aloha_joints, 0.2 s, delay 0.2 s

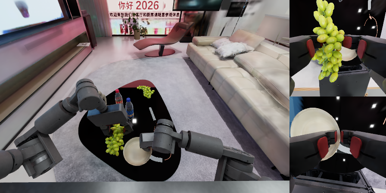R joints 141 -106 14 68 33 -88 -109, 520 -46 29, 25 8 -96, 8 -99 -6, 37. L joints -131 -94 143 -93 -29 106 -67, 571 145 146, 17 -17 -97, 1 -98 18, 26. Torso joints 272. Base. Camera 132 -1 843, 76 -1 -65, -1 -100 0
[-2.292, -1.644, 2.490, -1.620, -0.513, 1.841, -1.163, 0.25, 2.467, -1.844, 0.249, 1.185, 0.576, -1.532, -1.904, 0.34, 0.272, 0.000, 0.000, 0.000]

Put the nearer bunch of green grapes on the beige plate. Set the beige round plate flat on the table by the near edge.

[-2.293, -1.644, 2.490, -1.620, -0.514, 1.841, -1.163, 0.16, 2.527, -1.827, 0.221, 1.234, 0.652, -1.558, -1.865, 1.00, 0.272, 0.000, 0.000, 0.000]
